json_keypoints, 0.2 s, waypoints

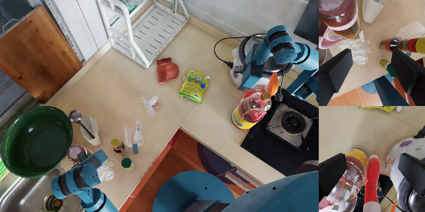R 394 -415 230, 1 -1 -100, 64 -77 1, 72. L 459 266 183, 29 -21 -93, 2 -97 23, 54. Camera 207 139 1074, 32 -22 -92, -56 -83 0
{"right": {"points": [391.9, -414.0, 349.8, 364.1, -379.4, 229.2, 423.3, -449.8, 230.4]}, "left": {"points": [424.7, 291.4, 295.5, 459.9, 229.8, 191.9, 458.7, 301.5, 175.1]}}

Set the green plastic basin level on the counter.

{"right": {"points": [390.5, -415.3, 347.9, 362.8, -380.7, 227.3, 421.9, -451.2, 228.6]}, "left": {"points": [435.9, 314.6, 312.4, 480.2, 253.4, 212.2, 463.7, 321.7, 190.2]}}
